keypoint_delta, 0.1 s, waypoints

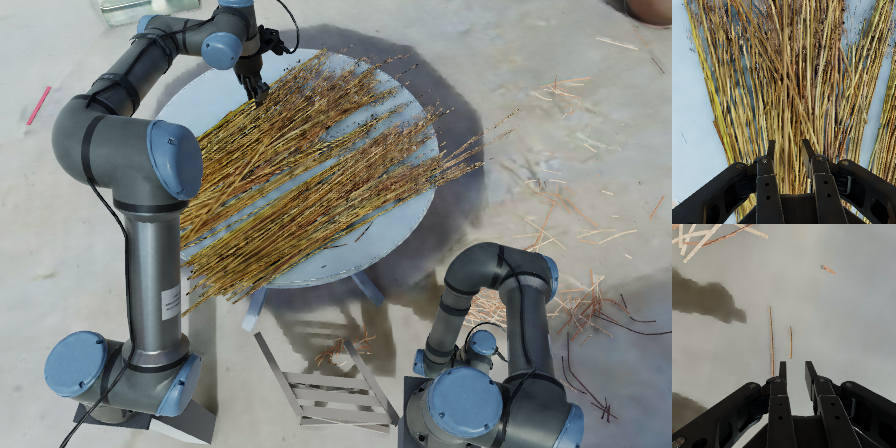R 441 1684 406, 0 100 0, 57 0 -82, 21. L -218 931 943, 0 100 0, 65 0 -76, 30. Camera 1090, 0 86 51, 100 0 0

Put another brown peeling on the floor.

R490420510498500504502500496 L500501501503499495498500502
